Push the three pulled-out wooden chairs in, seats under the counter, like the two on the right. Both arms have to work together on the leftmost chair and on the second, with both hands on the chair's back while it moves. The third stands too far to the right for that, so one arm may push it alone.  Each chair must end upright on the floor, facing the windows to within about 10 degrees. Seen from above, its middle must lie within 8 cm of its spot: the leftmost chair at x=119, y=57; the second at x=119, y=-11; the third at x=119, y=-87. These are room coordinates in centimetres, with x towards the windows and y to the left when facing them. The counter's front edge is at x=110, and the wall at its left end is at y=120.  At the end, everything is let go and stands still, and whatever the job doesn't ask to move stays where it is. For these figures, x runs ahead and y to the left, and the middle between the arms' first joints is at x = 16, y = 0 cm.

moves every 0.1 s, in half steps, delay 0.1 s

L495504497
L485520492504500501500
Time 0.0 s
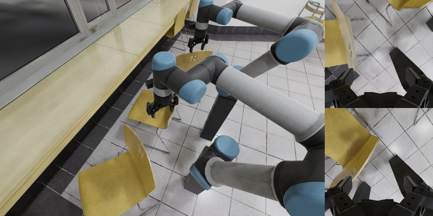C553 R562647482500600497591501541085 L500646346499600499591501542085

L469540481509500501500
L456564466511500503500
L444580451514502504500
L441594433515502508500
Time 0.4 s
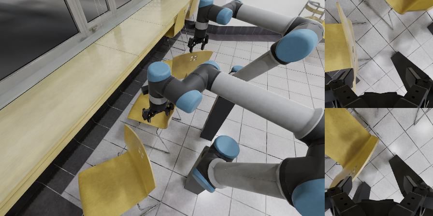C553 R562647482500600498591501541085 L494653342497600505591501541085

L443600413516502512500
L452604396516500516500
L463602384514502519500
L479598376511502520500
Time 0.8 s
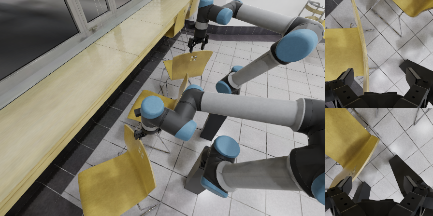C553 R562647482500600498591501541085 L483670327488598516591504541085

L496590377509502520500
L513580383505502522500
L521568397502502520500
L527554414501502516500
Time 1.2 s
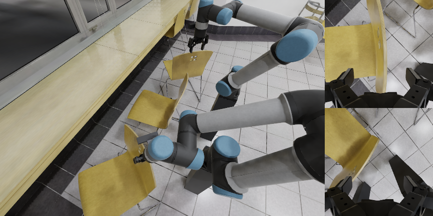C553 R562647482500600498591501541085 L482685305475594521590516540085

L527540435500500513500
L523526459500500506500
L513514483
L507508496
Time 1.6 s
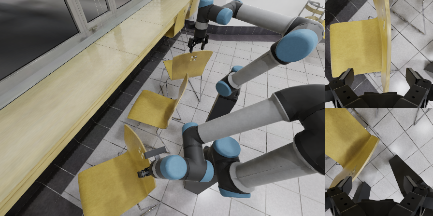C553 R562647482500600498591501541085 L485691294467592521589523539085

L506508500
L506506500
L506506500
L506506500
L504504499
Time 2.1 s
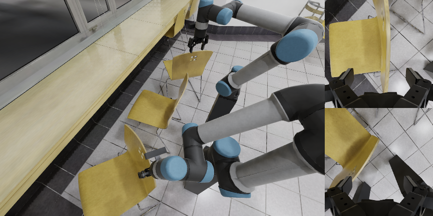C553 R562647482500600498591501541085 L486691294467592521589522539085

hold
R494498500
R473494500498498501500
R441486500495496504500
R407482498491494505500
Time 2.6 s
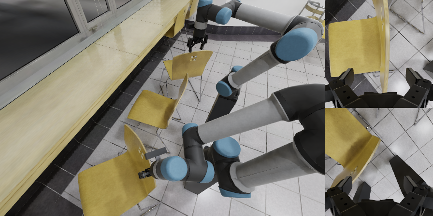C553 R559647482500600497591502542085 L486692294468592521589522539085

R375480492488494508500
R347484482485492507500
R321492467482490508500
R298504447479488507500
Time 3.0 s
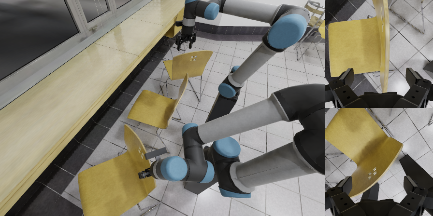C553 R536643480496599489589509545085 L486692294468592521589522539085

R283522425478488505500
R274540396478488503500
R273560367475488502500
R280580337474488498500
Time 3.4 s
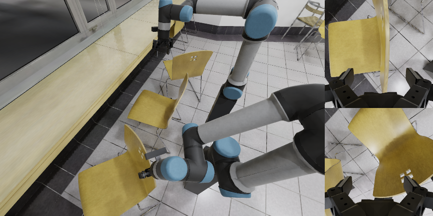C553 R496648465494597475585518550085 L486692294468592521589522539085

R295600312473488496500
R318616292475488493500
R345628277477488493500
R377634273478488490500
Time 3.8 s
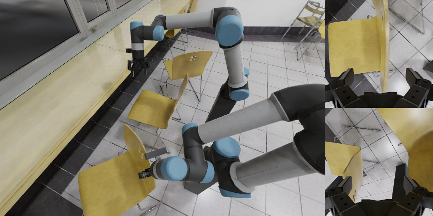C553 R460666431499591459581525553085 L486692294468592521589522539085

R407636276480488490500
R435630290482488489500
R459620312486490490500
R478602345489492491500
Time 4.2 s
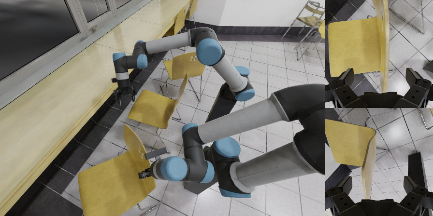C553 R443689391508585448579527556085 L486692294468592521589522539085

R490580383491496492500
R496550428494498496500
R500524466
R501508491
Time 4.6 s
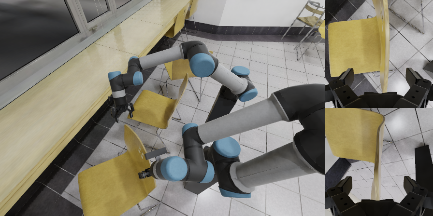C553 R441702371513582444578526557085 L486692294468592521589522539085

R502504499
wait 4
R500510494 L495510504
R500520487 L491522505
R502526480 L488530508
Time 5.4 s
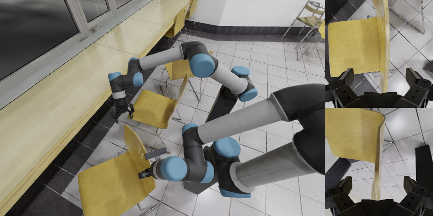C553 R441703370513582444578526557085 L486693294468592521589522539085

R501522483 L489524506
R503524484500498500500 L490524507
R503528484 L490524507
R504530480 L488528508
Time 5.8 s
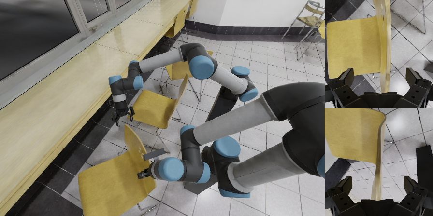C553 R441707367513582444578527557085 L484698295468592521589522540085

R503526482 L490522507
R505526484502500499460 L490522507499500503460
R505528484502500499460 L490524507499500503460
R507532481500500500460 L488528508501500502460
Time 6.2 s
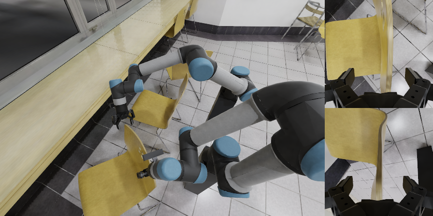C553 R441711364512582445578527557075 L482702296467592521589523540075

R505528484499500498475 L490522507500500500475
R503518491499500498471 L493510504500500500470
R501510496501500497480 L497502503500500500480
R502506499500500500480 L498500501500500500482
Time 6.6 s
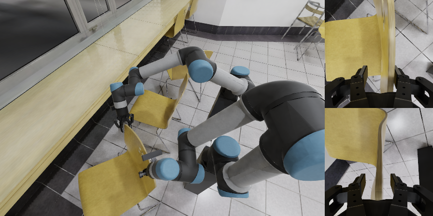C553 R442715362513582445578526557036 L481706297468592521589522540034

R502504499500500500494 L496498501
L496498501
L496496501
L496496501
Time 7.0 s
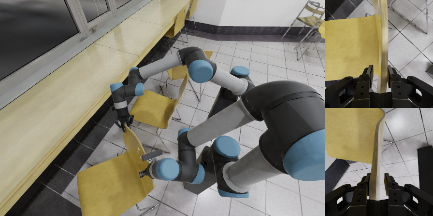C553 R442715362513582445578526557023 L481706297468592521589522540023

L498498501
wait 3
R501500504500502500500 L492498501498502501500
R505500509499506498500 L487498500498506501500
R509498514497508497500 L482498502496510501500
R510498518494512496500 L479498500496512499500
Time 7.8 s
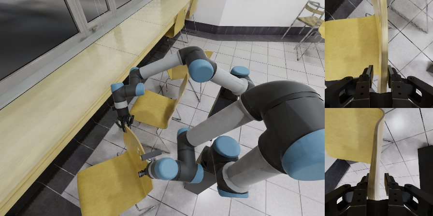C553 R443716362512582444579526556023 L480706297468593521590523538023

R511498522494512496500 L477498501494512500500
R513498521496512495500 L477498501496510499500
R514498523497512497500 L479498500496510499500
R513498521497512497500 L479498500496512499500
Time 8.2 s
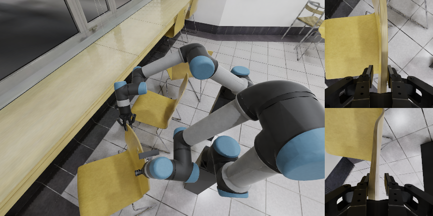C553 R445715365510580441583526549023 L477706297470593520592523530023

R513498521496514495500 L477500501494512500500
R500500500500500500500 L500500500500500500500
R500500500500500500500 L500500500500500500500
R484502482503492503500
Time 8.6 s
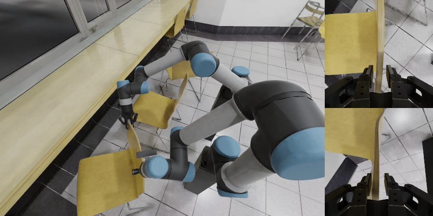C553 R446715366509579439585526546023 L475706297471594520594524526023

R490504488 L496500499
R485504486
R496500495
hold
